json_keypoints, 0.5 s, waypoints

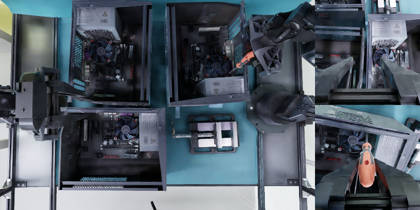R 146 -267 257, -10 1 -100, -97 -24 9, 21. L 2 186 353, 0 -71 -71, -100 -1 1, 41. Camera -19 14 830, 5 -2 -100, -1 -100 2
{"right": {"points": [157.7, -268.2, 376.1, 166.2, -261.9, 254.8, 126.4, -271.7, 258.4]}, "left": {"points": [1.8, 271.4, 437.8, -28.4, 186.2, 353.3, 32.4, 186.7, 352.9]}}

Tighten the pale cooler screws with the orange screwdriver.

{"right": {"points": [154.6, -268.6, 374.2, 143.9, -257.9, 254.7, 139.4, -277.4, 255.0]}, "left": {"points": [1.7, 271.3, 437.8, -29.0, 186.2, 353.1, 33.1, 186.7, 352.8]}}
